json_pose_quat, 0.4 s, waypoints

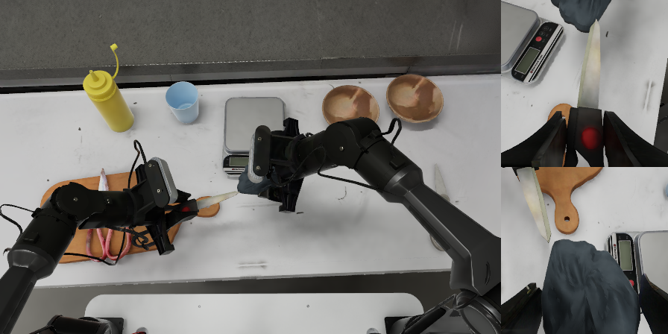R 275 -24 180, 13 50 -86, 99 -6 12, 74. L 219 121 156, 25 -65 -72, -94 -34 -2, 27. Camera -3 -4 863, 39 1 -92, -1 -100 -1
{"right": {"position": [0.275, -0.024, 0.180], "rotation": [0.139, -0.689, -0.673, -0.230], "gripper": 0.074}, "left": {"position": [0.219, 0.121, 0.156], "rotation": [0.208, 0.758, -0.535, 0.311], "gripper": 0.027}}

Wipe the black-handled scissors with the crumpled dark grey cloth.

{"right": {"position": [0.267, -0.037, 0.186], "rotation": [0.163, -0.685, -0.674, -0.223], "gripper": 0.033}, "left": {"position": [0.219, 0.123, 0.155], "rotation": [0.205, 0.759, -0.534, 0.311], "gripper": 0.000}}
